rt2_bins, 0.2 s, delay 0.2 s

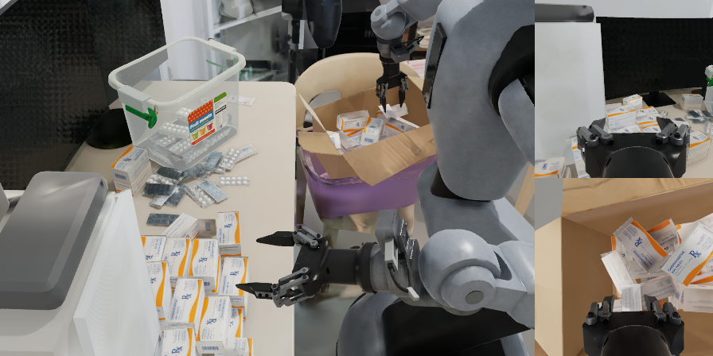R 31 -604 -90, -18 1 -98, 93 33 -16, 54. L 416 335 238, 92 -26 -29, -27 -96 1, 90. Camera 365 849 847, 4 -76 -65, -100 -4 0

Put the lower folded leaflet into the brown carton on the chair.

0 130 128 129 128 127 129 101 128 128 128 128 128 128 0
